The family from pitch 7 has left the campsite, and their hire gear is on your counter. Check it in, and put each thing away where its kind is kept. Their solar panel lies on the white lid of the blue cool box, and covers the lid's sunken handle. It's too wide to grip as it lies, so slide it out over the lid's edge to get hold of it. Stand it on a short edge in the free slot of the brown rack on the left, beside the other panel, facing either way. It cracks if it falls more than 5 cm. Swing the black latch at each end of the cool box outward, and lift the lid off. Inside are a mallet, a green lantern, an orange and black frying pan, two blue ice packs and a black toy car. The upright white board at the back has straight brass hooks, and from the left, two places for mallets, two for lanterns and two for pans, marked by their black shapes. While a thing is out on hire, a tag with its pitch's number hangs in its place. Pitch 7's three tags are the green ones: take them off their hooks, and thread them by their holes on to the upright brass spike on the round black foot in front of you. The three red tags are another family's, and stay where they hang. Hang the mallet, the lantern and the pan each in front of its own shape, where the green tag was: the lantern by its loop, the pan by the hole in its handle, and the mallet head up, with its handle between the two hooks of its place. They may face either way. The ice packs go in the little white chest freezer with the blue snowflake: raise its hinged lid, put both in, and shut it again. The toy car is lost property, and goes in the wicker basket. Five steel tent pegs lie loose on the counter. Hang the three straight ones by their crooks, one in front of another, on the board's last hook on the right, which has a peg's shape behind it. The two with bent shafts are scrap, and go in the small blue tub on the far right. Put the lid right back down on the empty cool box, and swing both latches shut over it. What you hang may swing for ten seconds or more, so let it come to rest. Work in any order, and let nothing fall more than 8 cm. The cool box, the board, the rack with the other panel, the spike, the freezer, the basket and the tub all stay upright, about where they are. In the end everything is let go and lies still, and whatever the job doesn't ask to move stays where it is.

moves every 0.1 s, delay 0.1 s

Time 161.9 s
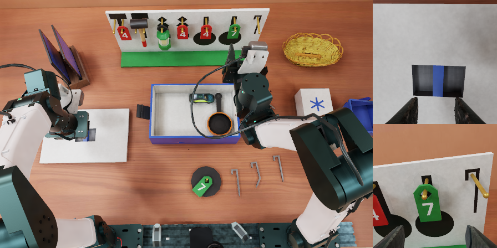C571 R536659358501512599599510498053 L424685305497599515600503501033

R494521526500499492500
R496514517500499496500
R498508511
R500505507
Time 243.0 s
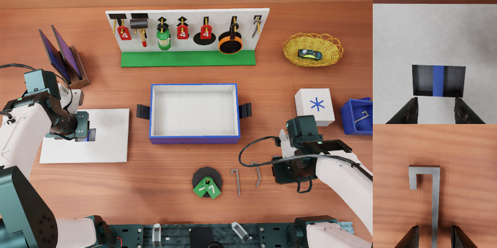C571 R568700280504600496599497510030 L424685305497599515600503501033

R499500500499501500470
R499500500499501500491
hold
hold
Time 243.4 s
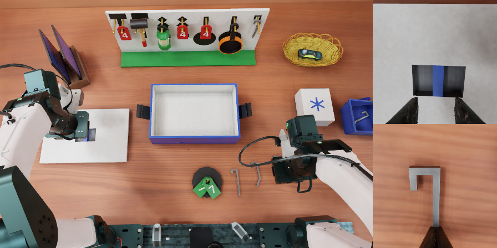C571 R568700280504600496599497510003 L424685305497599515600503501033

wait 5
R500491500497501499498
R500483499493501499498
R500464504490501499498
R499449513490501499498
R496449531501501499498
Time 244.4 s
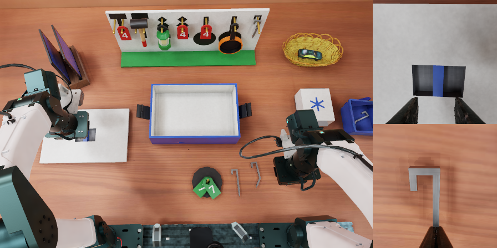C571 R569693277505598482599497510004 L424685305497599515600503501033

R493456543512502500498
R490468550524502500498
R489476554531501501498
R488478557536501501498
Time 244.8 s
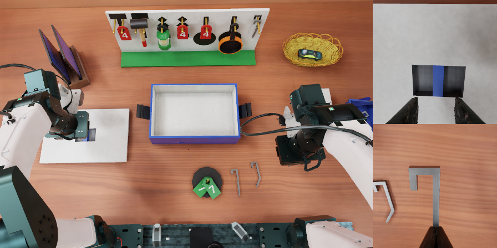C571 R566682290504600494600497509004 L424685305497599515600503501033

R490477554536502501498
R490481547534502500498
R492483546534503499498
R493483545533503499498
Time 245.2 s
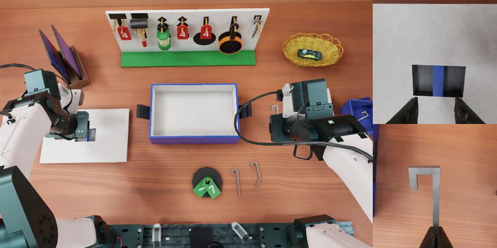C571 R561675311499592538600498508003 L424685305497599515600503501033

R495483545533504499498
R495484544533504499498
R495487544532504499498
R495494542529504499498
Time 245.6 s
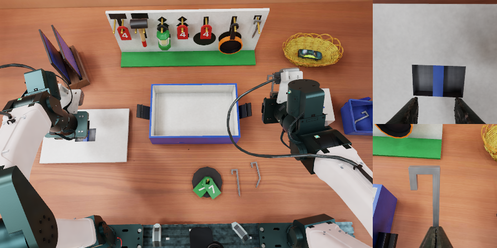C571 R557667329496565576600499506003 L424685305497599515600503501033

R495496542528504499498
R494496541527504498498
R494498541527504498498
R497503540519504497498
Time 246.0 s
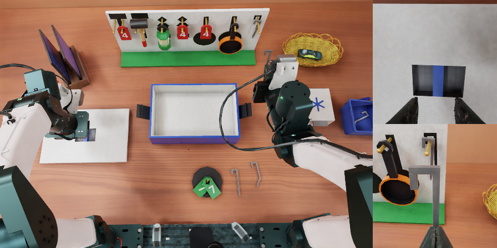C571 R553663346496529596600502503003 L424685305497599515600503501033

R499506542513504497498
R500497540509503498498
R502493535507503498498
R502492521504502499498
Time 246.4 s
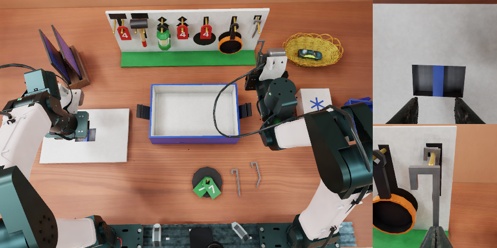C571 R551668358497516599600501503003 L424685305497599515600503501033

R504491513503502499498
R504490507503502499498
R503491506503502499498
R503491506503502499498
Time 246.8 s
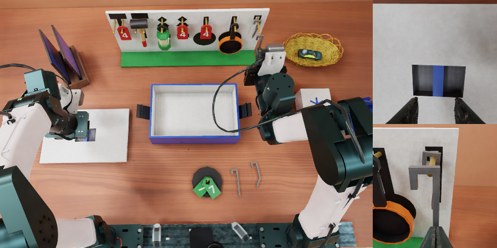C571 R551668360497515599600500503003 L424685305497599515600503501033

R503491506503502500498
R503493505
R503496503
R502498502
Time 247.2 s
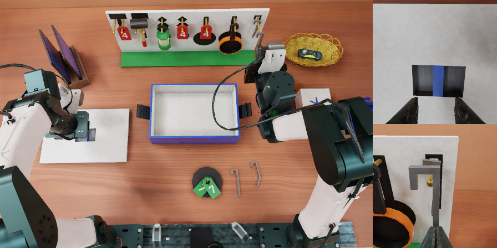C571 R551666362498514599600500502003 L424685305497599515600503501033

R502498501
hold
hold
hold
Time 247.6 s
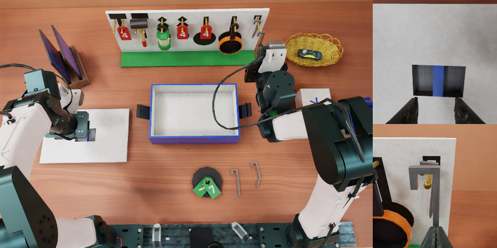C571 R551666362499513599600500501003 L424685305497599515600503501033

hold
R500500504
R501500508
R501501511501501500498
R500503511
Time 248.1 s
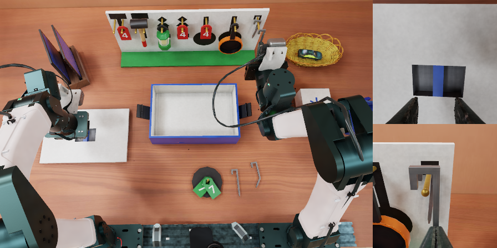C571 R552665364499512599600500501003 L424685305497599515600503501033

R499504510
R499503511501500500498
R500503507
R500505506
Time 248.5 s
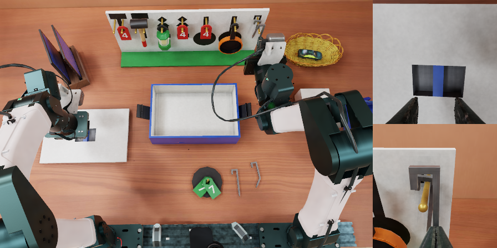C571 R552665367500510599600501500003 L424685305497599515600503501033

R500503506
R499501507
R499504507
R498506508499500500498
